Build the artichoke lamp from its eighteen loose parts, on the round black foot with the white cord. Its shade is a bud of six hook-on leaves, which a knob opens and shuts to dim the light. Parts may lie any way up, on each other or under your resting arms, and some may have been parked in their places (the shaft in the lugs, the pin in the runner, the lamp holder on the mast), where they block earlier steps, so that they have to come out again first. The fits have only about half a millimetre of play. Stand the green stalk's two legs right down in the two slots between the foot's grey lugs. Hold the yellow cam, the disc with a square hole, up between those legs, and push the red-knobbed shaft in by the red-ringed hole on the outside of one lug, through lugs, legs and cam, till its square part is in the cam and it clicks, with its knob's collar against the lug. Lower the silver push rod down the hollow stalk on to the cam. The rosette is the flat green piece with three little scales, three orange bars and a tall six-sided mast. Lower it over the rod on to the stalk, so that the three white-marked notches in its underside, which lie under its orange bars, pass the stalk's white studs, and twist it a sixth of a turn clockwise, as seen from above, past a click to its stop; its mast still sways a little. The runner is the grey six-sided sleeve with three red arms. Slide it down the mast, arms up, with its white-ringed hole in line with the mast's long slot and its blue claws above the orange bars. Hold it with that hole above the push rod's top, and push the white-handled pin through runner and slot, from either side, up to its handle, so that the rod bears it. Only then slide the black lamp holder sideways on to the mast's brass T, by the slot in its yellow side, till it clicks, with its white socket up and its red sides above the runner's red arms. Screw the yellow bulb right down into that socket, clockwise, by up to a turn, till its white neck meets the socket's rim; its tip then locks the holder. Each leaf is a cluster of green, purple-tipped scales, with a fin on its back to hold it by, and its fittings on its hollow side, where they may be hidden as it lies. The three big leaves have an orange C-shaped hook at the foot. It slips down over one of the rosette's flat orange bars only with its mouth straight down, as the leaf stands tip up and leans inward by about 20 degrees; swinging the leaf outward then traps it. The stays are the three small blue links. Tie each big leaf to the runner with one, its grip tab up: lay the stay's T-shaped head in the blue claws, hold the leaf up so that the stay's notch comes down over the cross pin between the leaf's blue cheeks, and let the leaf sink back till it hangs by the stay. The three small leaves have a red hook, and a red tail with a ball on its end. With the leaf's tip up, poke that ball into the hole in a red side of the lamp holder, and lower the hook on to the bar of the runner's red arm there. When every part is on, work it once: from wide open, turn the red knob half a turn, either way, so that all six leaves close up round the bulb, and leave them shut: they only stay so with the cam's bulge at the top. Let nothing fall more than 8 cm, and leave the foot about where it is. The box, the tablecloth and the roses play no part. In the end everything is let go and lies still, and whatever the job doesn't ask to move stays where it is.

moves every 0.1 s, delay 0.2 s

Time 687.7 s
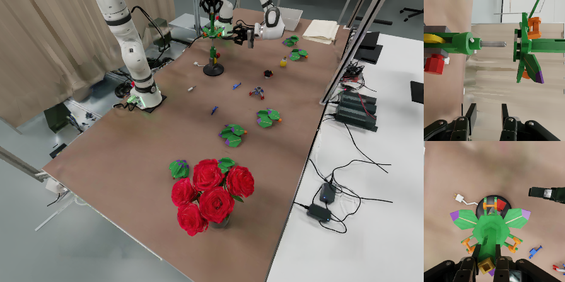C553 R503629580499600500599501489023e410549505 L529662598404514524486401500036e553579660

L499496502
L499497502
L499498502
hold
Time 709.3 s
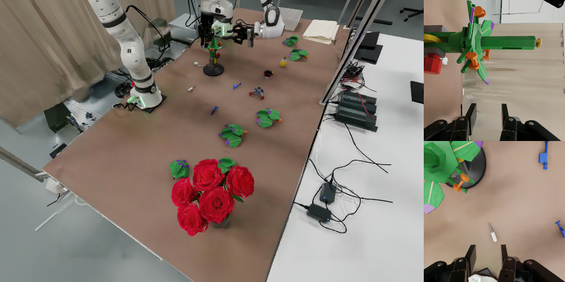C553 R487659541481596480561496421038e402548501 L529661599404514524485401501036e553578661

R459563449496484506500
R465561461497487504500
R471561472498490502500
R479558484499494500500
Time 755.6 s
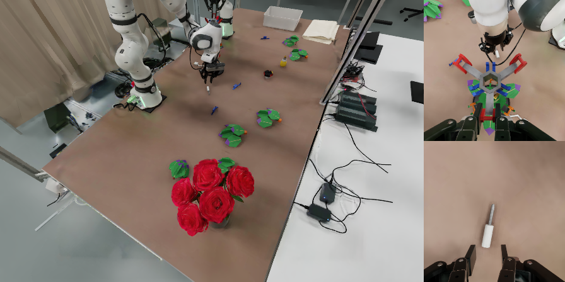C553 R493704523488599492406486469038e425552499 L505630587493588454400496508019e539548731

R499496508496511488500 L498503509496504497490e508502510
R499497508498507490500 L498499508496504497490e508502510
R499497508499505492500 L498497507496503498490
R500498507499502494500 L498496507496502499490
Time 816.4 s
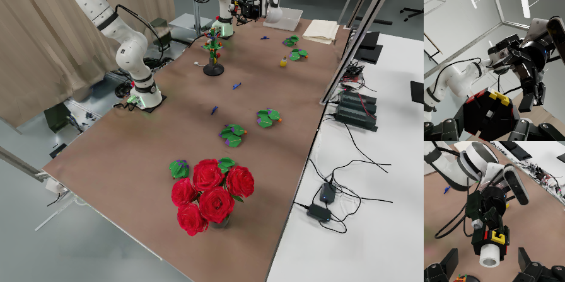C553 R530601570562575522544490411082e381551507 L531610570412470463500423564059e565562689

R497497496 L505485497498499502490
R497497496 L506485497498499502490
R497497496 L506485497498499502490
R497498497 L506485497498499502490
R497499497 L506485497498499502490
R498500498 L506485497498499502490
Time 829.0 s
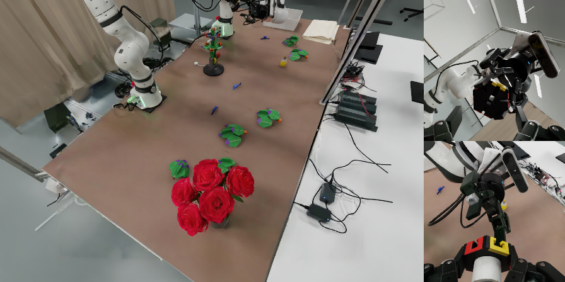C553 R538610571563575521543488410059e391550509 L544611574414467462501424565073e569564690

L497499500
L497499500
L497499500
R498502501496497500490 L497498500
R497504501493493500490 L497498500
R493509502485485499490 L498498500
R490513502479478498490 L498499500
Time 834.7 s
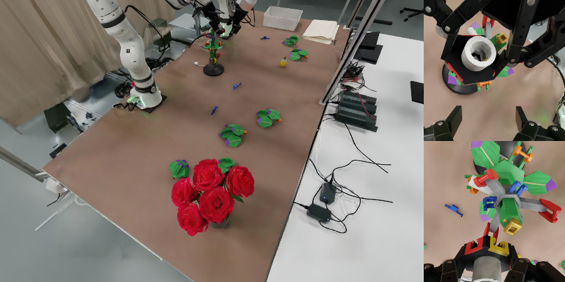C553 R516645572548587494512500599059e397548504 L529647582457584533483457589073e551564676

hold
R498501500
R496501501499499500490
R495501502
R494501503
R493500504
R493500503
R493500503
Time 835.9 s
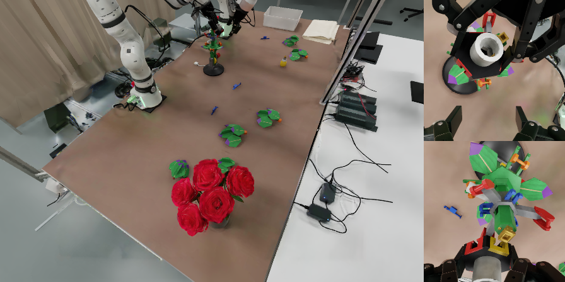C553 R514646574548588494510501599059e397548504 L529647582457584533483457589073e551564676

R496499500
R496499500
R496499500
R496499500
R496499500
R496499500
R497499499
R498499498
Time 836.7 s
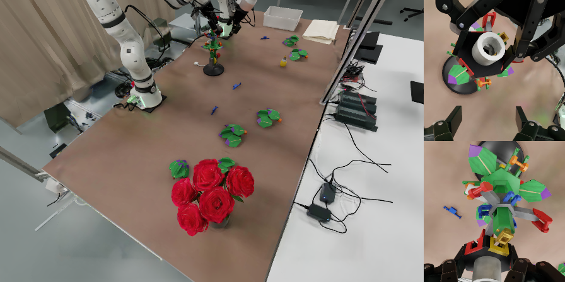C553 R513646575548588494510501599059e397548504 L529647582457584533483457589073e551564676

R500498497
R500498496
R500498496
R500498496
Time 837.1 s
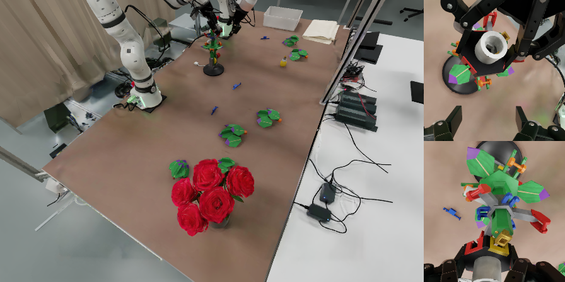C553 R513646575548588494511501599059e397548504 L529647582457584533483457589073e551564676

R500498496
R500498496
R500498496
R499498497
R499498498
R498499498
R498500499
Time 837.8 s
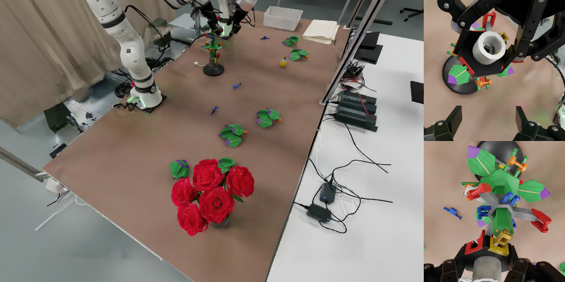C553 R513646574548587494512501599059e397548504 L529647582457584533483457589073e551564676

R498501499
R499501499
R499501499
R499501498
R499501499
R499501499
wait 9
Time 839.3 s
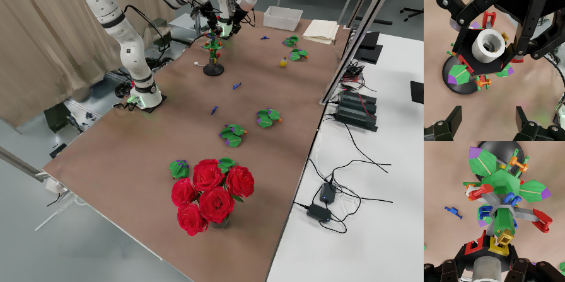C553 R513646574549587493511501599059e396548504 L529647582457584533483457589073e551564676

R499500501
R498500502
R497500503
R496500503
R495500504
R495500504
R495500504
R494501504
R495501504
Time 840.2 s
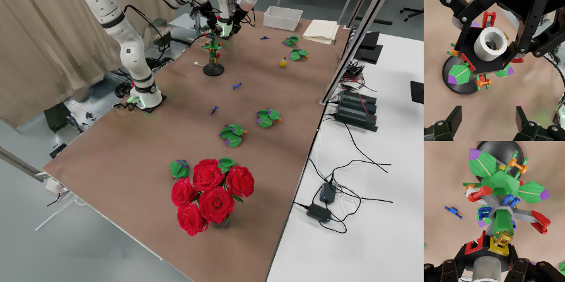C553 R512645575549587494511501599059e396548504 L529647582457584533483457589073e551564676

R496501503
R497501502
R497501502
R497501502
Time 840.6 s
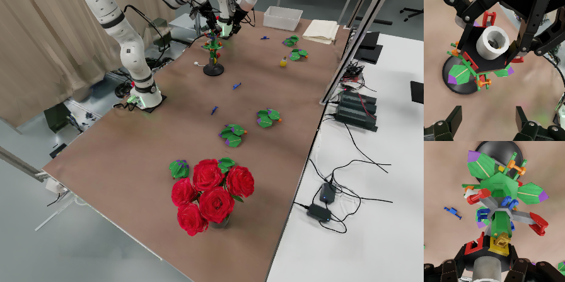C553 R512646575549587494511501599059e395548504 L529647582457584533483457589073e551564676

R497501502
R497501502
R497501502
R497501502
R497501502
R498501501
hold
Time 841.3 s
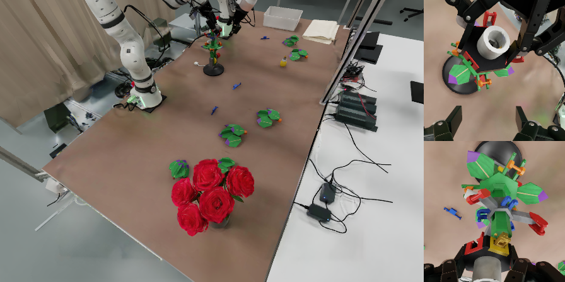C553 R511646576549587494511501599059e395548504 L529647582457584533483457589073e551564676

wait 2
R498500501
R496500502
R494500504
R493501505499500500490
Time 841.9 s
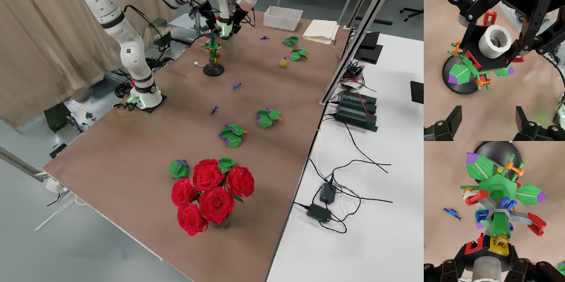C553 R511646576549587494511501599059e395548504 L529647582457584533483457589073e551564676

R493501505
R493501506
R495501505
R497501503
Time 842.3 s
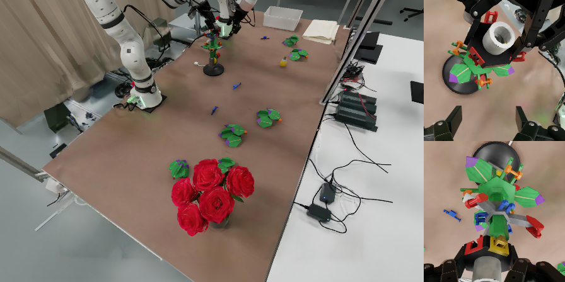C553 R509645577548587494512501599059e395548504 L529647582457584533483457589073e551564676

hold
hold
hold
R498501502
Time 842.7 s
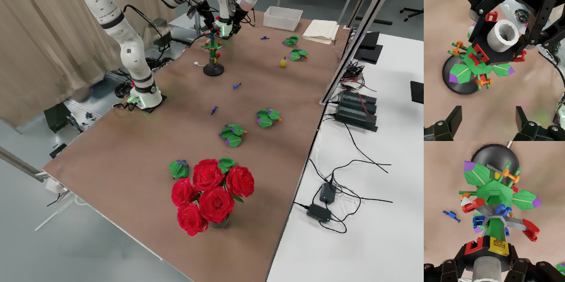C553 R508645578549587493512501599059e394549504 L529647582457584533483457589073e551564676

R496501503499500499490
R494501505
R493501505
R493501505
R494501505499500498490
R496501503
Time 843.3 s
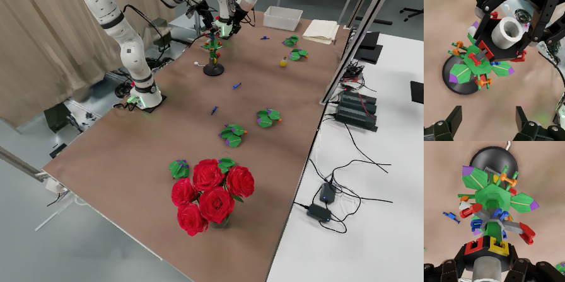C553 R505645580549587493512501599059e393549504 L529647582457584533483457589073e551564676

R498501501
hold
R502501499
R502501498
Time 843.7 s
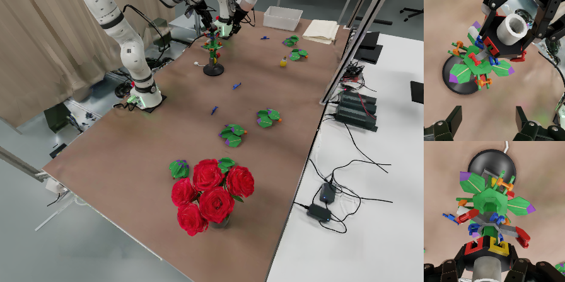C553 R504645581549587493512501599059e393549504 L529647582457584533483457589073e551564676

R502501498
R502501498
R502501499
R502501498
R502500499
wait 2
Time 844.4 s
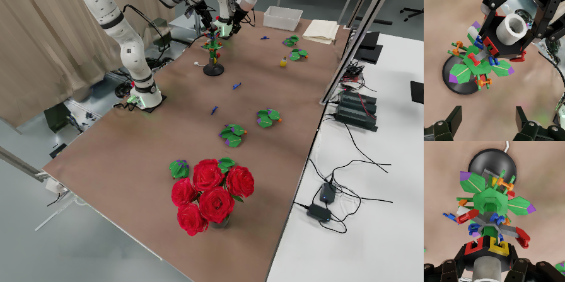C553 R504645580549587493512501599059e393549504 L529647582457584533483457589073e551564676

hold
R499500501
R496501503
R496501503
R497501502
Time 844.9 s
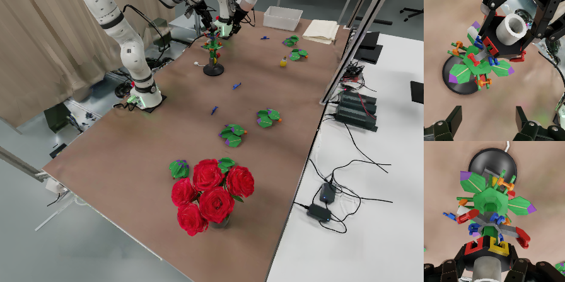C553 R504645581550586492512502599059e393549504 L529647582457584533483457589073e551564676

hold
hold
hold
R499501500500500501515
R499501500500500501515
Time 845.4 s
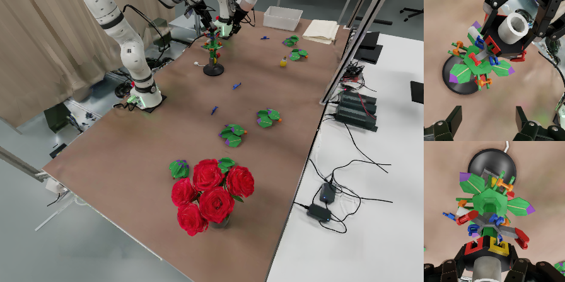C553 R504645581550586492512502599059e393549504 L529647582457584533483457589073e551564676

R499501500500500501515
R499500501500500501509
R501498501
R502497501
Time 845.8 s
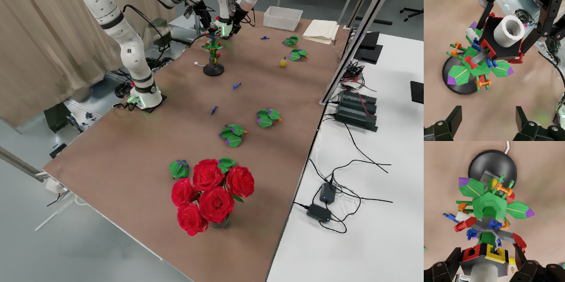C553 R503646581550586492512502599074e392549504 L529647582457584533483457589073e551564676

R503497501
R503497501
R503497501
R503497501
R503497501
R503497501
R503497501
R502498500
R502499500
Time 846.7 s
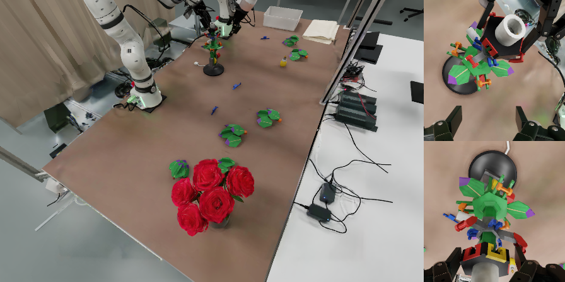C553 R503646581550586492512502599074e392549504 L529647582457584533483457589073e551564676

hold
hold
hold
hold
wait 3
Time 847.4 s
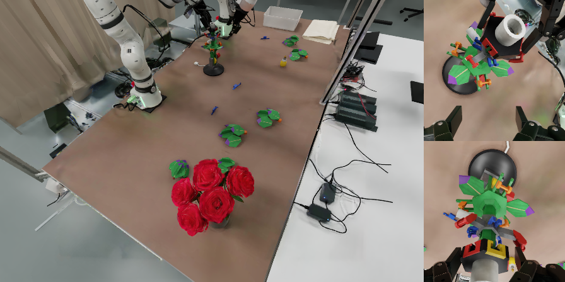C553 R503645581550586492512502599074e392549504 L529647582457584533483457589073e551564676

hold
hold
R497495501 L507502498499499500500
R493489502 L514504495499498501500
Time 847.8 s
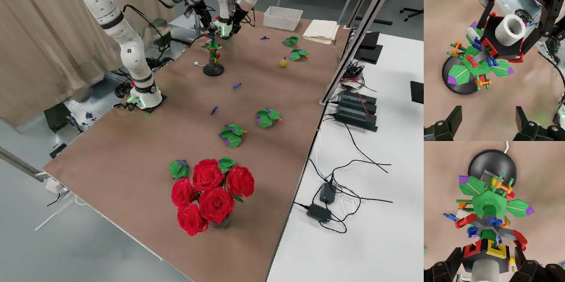C553 R503645581550586492513502599074e392549504 L529647582457584533483457589073e551564676

R488477502 L530508489496496502500
R483466502 L543512484494494503500
R484447501 L560518478491492504500
R487432499 L572523476490490505500
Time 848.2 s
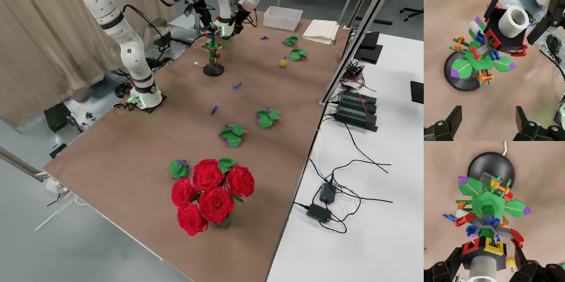C553 R502642582548587493512501599074e391549503 L535648581456585530482459589073e553565676

R494438484504510504500 L579527477489490505500
R500450470510521510500 L581529478489489505500
R506482458514531517500 L580531481489490504500
R510509453517536520500 L579532482489490503500
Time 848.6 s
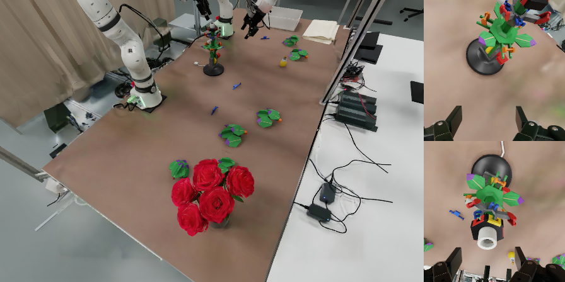C553 R499623578541591492525497597074e386549501 L563655577450585514473469591073e561567677

R510532453517541522500 L577535485489491502500
R508545456517544523500 L577537487489491502500
R504552461516546524500 L575542492490491501500
R502553463515547525500 L574547495490491500500
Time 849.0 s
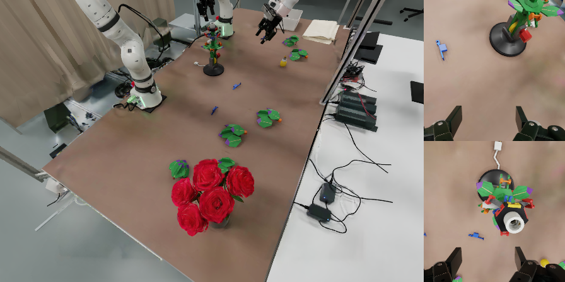C553 R501627565520598498557490582074e388549499 L584664576449586502465477591073e568570678

R499550466513547525500 L572551499491491500495
R497546468512547525500 L569553503491492499495
R496540472511546524500 L565553507492492499495
R495537474510544524500 L563551509492492498500
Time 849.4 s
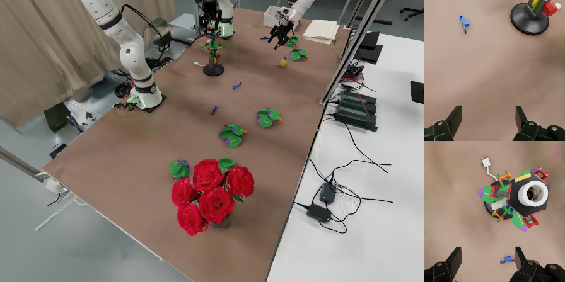C553 R501641554496599511589499545074e395548499 L607677580450586490456486589068e577576679

R495532477509540522500 L556547511493493498500
R496528480507537521500 L551544512494494498500
R496524484506532519500 L542539511495495498500
R496521487505528518500 L537535509495495498500
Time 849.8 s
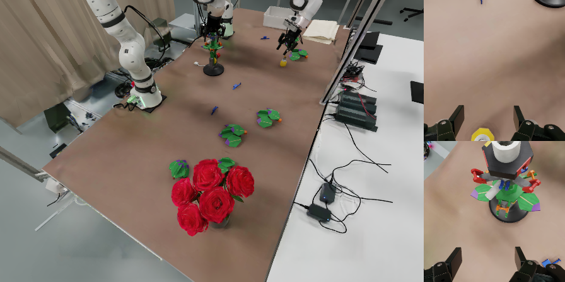C553 R500649546482594528598517507074e401548498 L626691586454587480450493586068e584581680

R496518489503523515500 L529529505496496498500
R497516491502520513500 L524525503496496498500
R497513493501516511500 L518520501497497499500
R496512494501514510500 L514517500497498499500
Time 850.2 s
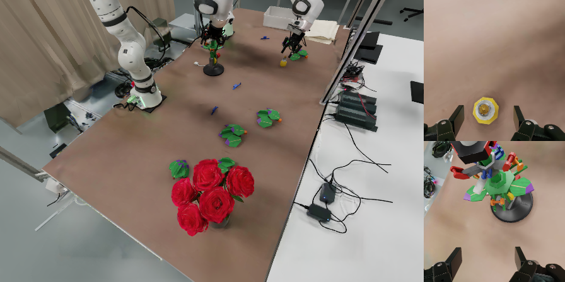C553 R500653542477588540593532484074e405548497 L637700592458587475445497584068e588585682

R496510495500510508500 L508513497
R496509496499507506500 L504510495
R497509497498505504500 L502508493
R497508498498504504500 L501508493
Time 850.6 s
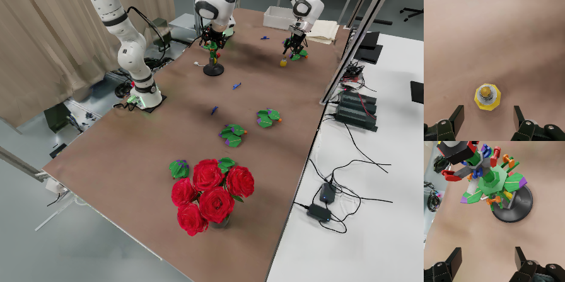C553 R500654542476587544590537477074e406548497 L640702593459587474444498583068e590586683

R496508499498503503500 L501508493
R497508499498503503500 L500508493
R497508499498503503500 L500508493
R497508499498503503500 L500508493
R497508499498503503500 L500508493
R497508499498503503500 L500508493
R497508499498502503500 L500507493
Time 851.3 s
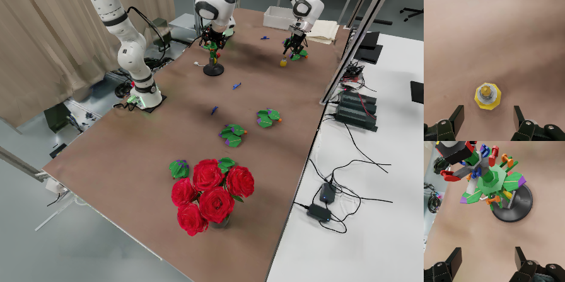C553 R500654541476587544590537476074e407548497 L640703593459587474444499583068e590586683

R498506499 L500505493
R499504499 L500502494
R500502499 L501499495
L502498496
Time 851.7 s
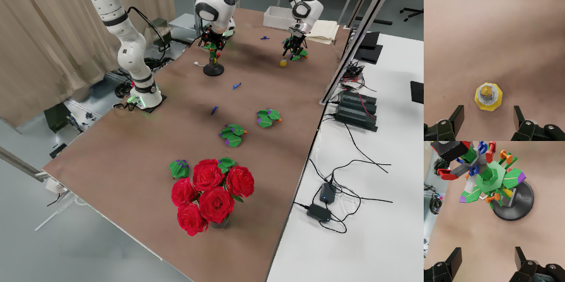C553 R499656541474586544588539474074e407548497 L640705593459587473444499583068e590587682

L502497496
L502497496
L502498496
L501498496
L501498497
L501498497
L502498497
L502498497
L502498497
L501498497
R501501498 L501499497
R501501498 L501499498
L501499498
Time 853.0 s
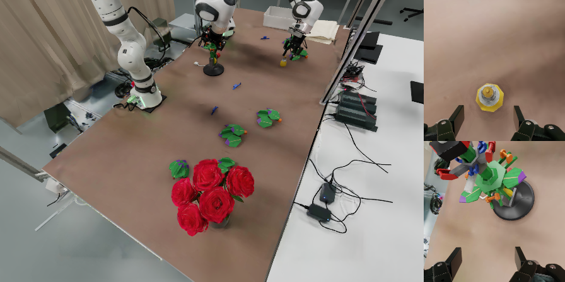C553 R499656541474586543588539474074e407548497 L640704592459587473444499583068e590587682

L501499498
L501499498
L501499498
hold
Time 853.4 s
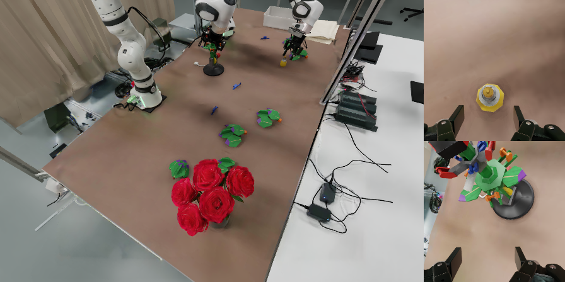C553 R499656541474587543588539474074e407548497 L640704592459587473444499583068e590587682

hold
hold
hold
hold
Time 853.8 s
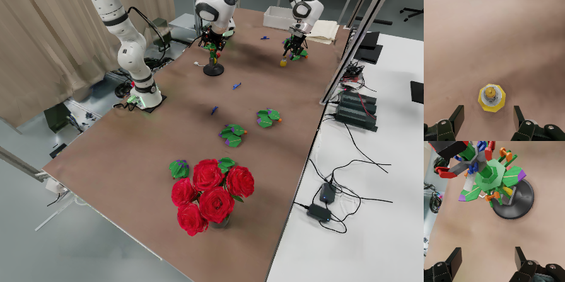C553 R499656541474587543588539474074e407548497 L640704591459587472444500583068e591587682

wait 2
L496506499501504500500
L493512497501509500500
L491517495500513500500
L492521494501514499500
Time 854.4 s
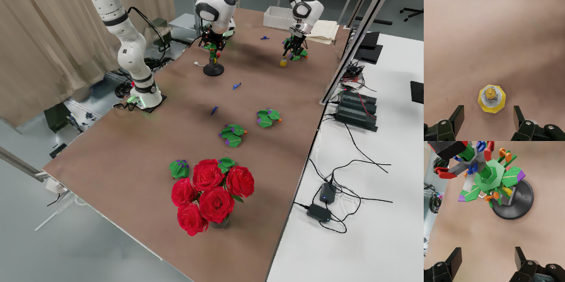C553 R499656541474587543588539474074e407548497 L639704591457586473446500584068e591589682

L495518495501512498500
L497517496501508497500
L497514497502505497500
L497512499502503498500
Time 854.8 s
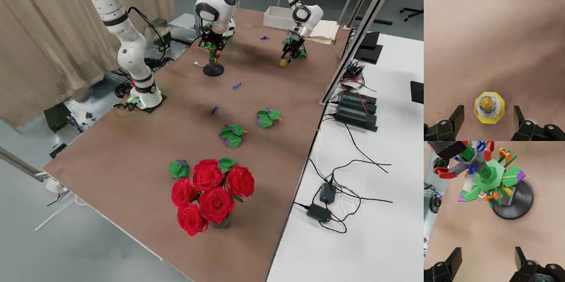C553 R499656541474587543588539474074e407548497 L636709589454586477455500589068e593593680

L499508500502502497500
L500508500502502497500
L500509500501502497500
L499511499501502497500
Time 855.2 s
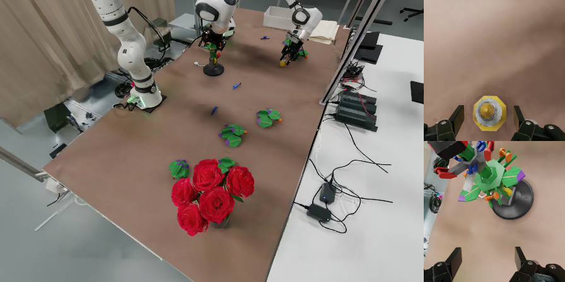C553 R499656541474587543588539474074e407548497 L635712588453585477456499590068e593595679

L499512499501502497500
L500510499501502496500
L501508499501502496500
L502505500501501496500
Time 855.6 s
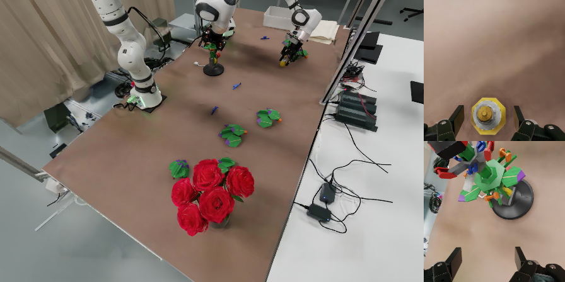C553 R499656541474587543588539474074e407548497 L634713588452585478456499590068e593595679

L503504500501501496500
L503504501501501496500
L502504501502501497500
L502504501502502497500
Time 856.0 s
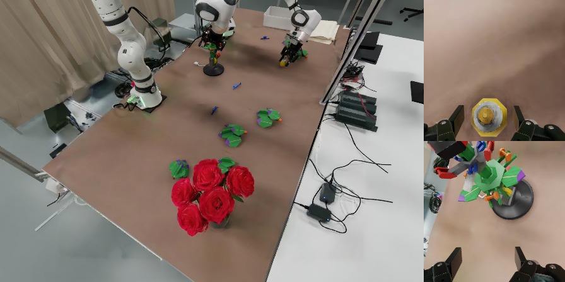C553 R499656541474587543588539474074e407548497 L634714588453585477456500590068e593596678

L502504501502502497500
L502504501502502497500
L501504502502502497500
L501504502502502497500
L501503501501501497500
L502503501
L502503502
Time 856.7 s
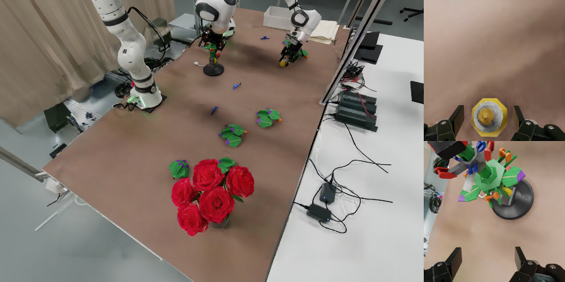C553 R499656541474587543588539474074e407548497 L634714588453586478457500590068e593596678

L502503502
L502503502
L502503502
L502503502
L501503502
L500502502
L499502503
L499501503
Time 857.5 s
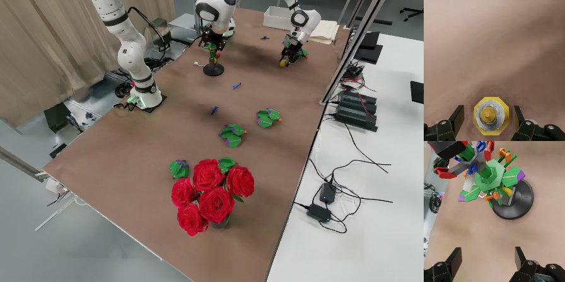C553 R499656541474587543588539474074e407548497 L634714587455586478458501591068e593596678

L500501503
L500501503
L500501503
L500501503
L500501503
L500501503
L500500503
L499499502
L499499501
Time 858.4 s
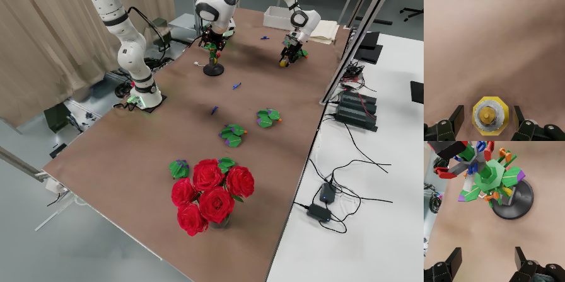C553 R499656541474587543588539474074e407548497 L634715588455587479458500591068e593596678

L499498501
L499498501
L499498501
L500498501
L500498501
L500498501
L499497501
L499497500
L499497500
L499497500
L500497501
L500497501
L500497501
L500497501
L500497501
L500497501
L499498501
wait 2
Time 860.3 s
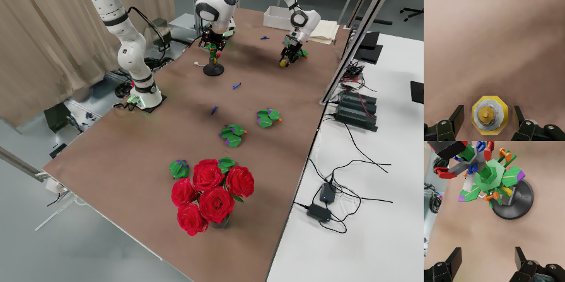C553 R499656541474587543588539474074e407548497 L635715588455587479458500591068e593596678

hold
hold
L499500500500500501460
L500500500500500500460
L500499500500500500460
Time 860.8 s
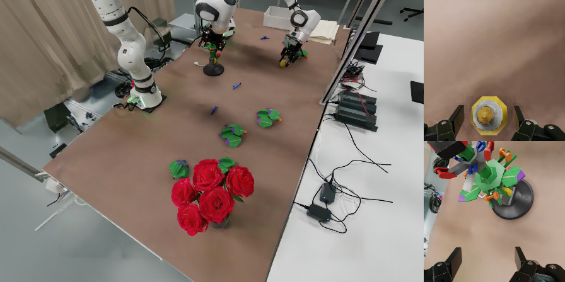C553 R499656541474587543588539474074e407548497 L634715588455587479458500591057e592595678

L500499500500500500460
L500499500500500500460
L500499500500500500460
L500499500500500500460
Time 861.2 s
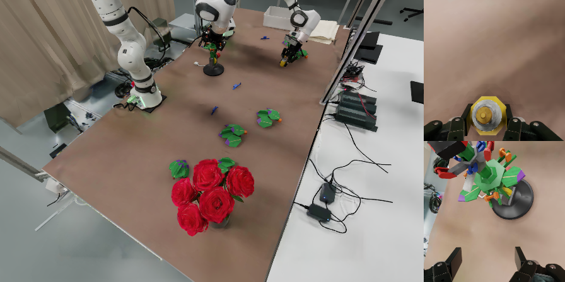C553 R499656541474587543588539474074e407548497 L634715588455587479458500591045e592595678

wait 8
R504499501500504500500 L500492500
R509498502499507500500 L500484500
R516497503498513500500 L490474495503492506490
R521495505497516500500 L478466492506485512490
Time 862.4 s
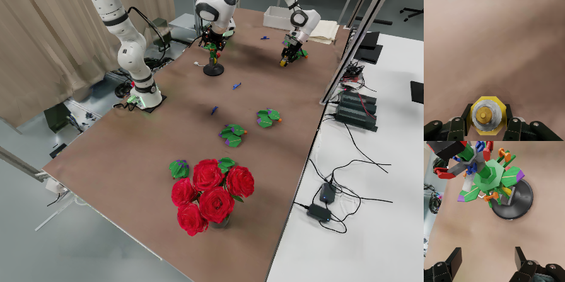C553 R500656541475587543588539472074e407548497 L635714588456587479458501591045e592594678

R529491507497523501500 L461465483511473521490
R536488509497528501500 L448467476515465528490
R544484510498535501500 L441471471519461533490
R549482511499538502500 L439473469521461536490
